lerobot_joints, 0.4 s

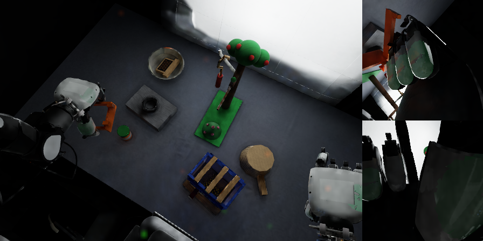R joints -45 -35 28 -141 -59 58, 408 -222 198, 42 22 -88, -84 -28 -47, 89, tips 30 129 74, 31 14 82, 22 75 8, 38 73 -4, 53 71 -16. L joints 80 -28 28 112 65 -104, 291 362 109, 18 -34 -92, 90 43 2, 83, tips 22 -126 81, 23 -19 85, 19 -74 16, 36 -73 4, 52 -73 -8. Camera 186 16 740, 32 19 -93, 51 -86 0
{"right_j1.pos": -45.1, "right_j2.pos": -34.7, "right_j3.pos": 27.6, "right_j4.pos": -141.4, "right_j5.pos": -59.4, "right_j6.pos": 57.7, "right_grip.pos": 94, "right_thumb_x.pos": 29.7, "right_thumb_y.pos": 129.1, "right_thumb_z.pos": 73.9, "right_index_x.pos": 30.9, "right_index_y.pos": 13.9, "right_index_z.pos": 82.5, "right_middle_x.pos": 21.8, "right_middle_y.pos": 75.0, "right_middle_z.pos": 8.3, "right_ring_x.pos": 38.1, "right_ring_y.pos": 72.7, "right_ring_z.pos": -4.4, "right_little_x.pos": 53.3, "right_little_y.pos": 70.7, "right_little_z.pos": -16.2, "left_j1.pos": 80.3, "left_j2.pos": -27.9, "left_j3.pos": 27.5, "left_j4.pos": 111.7, "left_j5.pos": 64.6, "left_j6.pos": -104.1, "left_grip.pos": 87, "left_thumb_x.pos": 21.8, "left_thumb_y.pos": -126.4, "left_thumb_z.pos": 80.9, "left_index_x.pos": 22.7, "left_index_y.pos": -18.8, "left_index_z.pos": 84.9, "left_middle_x.pos": 19.0, "left_middle_y.pos": -73.7, "left_middle_z.pos": 16.0, "left_ring_x.pos": 35.5, "left_ring_y.pos": -73.4, "left_ring_z.pos": 4.3, "left_little_x.pos": 51.6, "left_little_y.pos": -73.2, "left_little_z.pos": -7.5}

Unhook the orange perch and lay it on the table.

{"right_j1.pos": -45.1, "right_j2.pos": -34.7, "right_j3.pos": 27.6, "right_j4.pos": -141.4, "right_j5.pos": -59.4, "right_j6.pos": 57.7, "right_grip.pos": 100, "right_thumb_x.pos": 29.7, "right_thumb_y.pos": 128.9, "right_thumb_z.pos": 73.9, "right_index_x.pos": 30.9, "right_index_y.pos": 14.2, "right_index_z.pos": 82.5, "right_middle_x.pos": 21.8, "right_middle_y.pos": 75.0, "right_middle_z.pos": 8.3, "right_ring_x.pos": 38.1, "right_ring_y.pos": 72.7, "right_ring_z.pos": -4.4, "right_little_x.pos": 53.3, "right_little_y.pos": 70.7, "right_little_z.pos": -16.2, "left_j1.pos": 90.4, "left_j2.pos": -47.3, "left_j3.pos": 42.3, "left_j4.pos": 110.9, "left_j5.pos": 71.9, "left_j6.pos": -112.2, "left_grip.pos": 70, "left_thumb_x.pos": 21.8, "left_thumb_y.pos": -126.5, "left_thumb_z.pos": 80.9, "left_index_x.pos": 22.6, "left_index_y.pos": -18.7, "left_index_z.pos": 84.9, "left_middle_x.pos": 19.0, "left_middle_y.pos": -73.7, "left_middle_z.pos": 16.0, "left_ring_x.pos": 35.5, "left_ring_y.pos": -73.4, "left_ring_z.pos": 4.3, "left_little_x.pos": 51.6, "left_little_y.pos": -73.2, "left_little_z.pos": -7.5}
